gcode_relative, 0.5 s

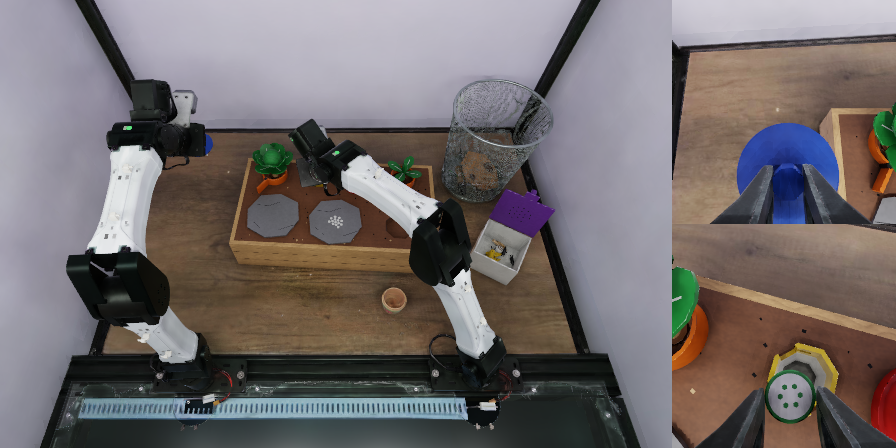R 455 51 172, 61 16 -77, 25 -97 -1, 26. L 450 317 288, 69 -5 -72, -6 -100 0, 15. Camera -177 4 938, 53 0 -85, -1 -100 0

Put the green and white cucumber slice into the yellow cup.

T1 G91 G1 X2.2 Y-1.4 Z-7.2 A-0.1 B-0.1 C-0.4 S24.1
T2 G91 G1 X0.0 Y0.0 Z0.0 A0.0 B0.0 C0.0 S0.0
